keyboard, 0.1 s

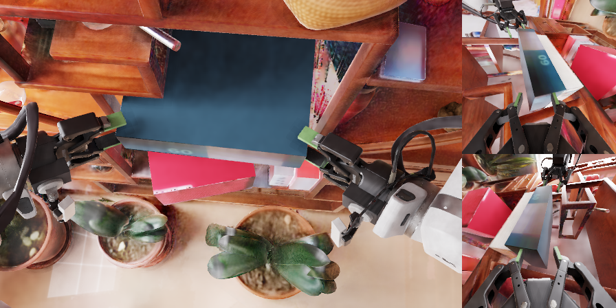R 128 739 222, -76 28 58, -21 -96 18, 71. L -193 745 251, 85 29 44, -26 96 -13, 70. Camera 1291, 0 96 27, 100 0 0

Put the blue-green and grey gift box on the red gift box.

R> a1 s12 q1 x1 L> a1 s12 e1
